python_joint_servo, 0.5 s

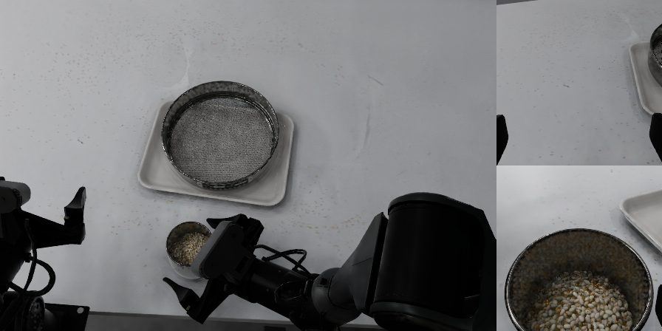R joints 78 117 -31 14 -59 2, 137 97 45, 41 79 -46, 89 -45 1, 104. L joints 4 5 1 -3 26 1, 172 306 144, 90 4 -43, -1 -100 -9, 105. Camera -97 -5 726, 50 4 -87, 9 -100 0
right.servo_j([1.365, 2.038, -0.546, 0.252, -1.032, 0.031])
right.gripper.move(0.104)
left.servo_j([0.067, 0.093, 0.011, -0.061, 0.454, 0.011])
left.gripper.move(0.105)

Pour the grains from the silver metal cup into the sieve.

right.servo_j([1.364, 2.048, -0.551, 0.246, -1.039, 0.036])
right.gripper.move(0.082)
